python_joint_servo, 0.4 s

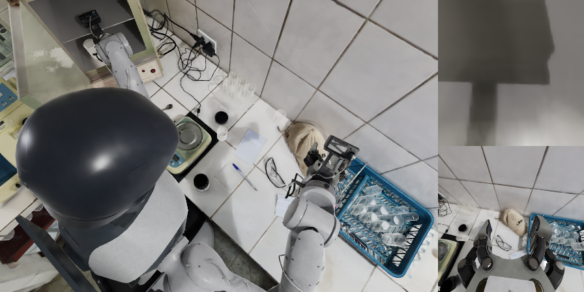R joints -54 -27 94 -126 -23 22 67, 488 -309 378, 91 19 -38, 21 -98 0, 83. L joints 39 -101 -138 -113 142 6 -73, 357 632 236, 19 80 -57, 97 -24 -1, 59. Camera 123 -211 1016, 24 22 -94, 67 -74 0
right.servo_j([-0.937, -0.470, 1.634, -2.205, -0.396, 0.382, 1.168])
right.gripper.move(0.083)
left.servo_j([0.680, -1.771, -2.404, -1.965, 2.476, 0.104, -1.277])
left.gripper.move(0.059)

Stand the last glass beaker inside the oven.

right.gripper.move(0.082)
left.servo_j([0.862, -1.939, -2.238, -2.159, 2.527, 0.196, -1.206])
left.gripper.move(0.063)
